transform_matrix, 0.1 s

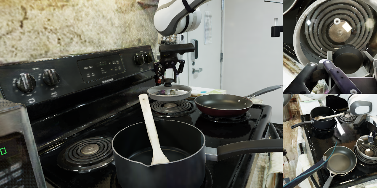R 739 -187 181, 11 -11 -99, 70 71 0, 54. Camera 301 557 364, 61 -75 -26, -79 -61 -9
matrix: -0.706 0.701 0.105 0.739 0.692 0.713 -0.109 -0.187 -0.152 -0.004 -0.988 0.181; gripper: 0.054

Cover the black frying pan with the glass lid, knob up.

matrix: -0.706 0.701 0.104 0.707 0.693 0.713 -0.107 -0.189 -0.149 -0.003 -0.989 0.194; gripper: 0.014
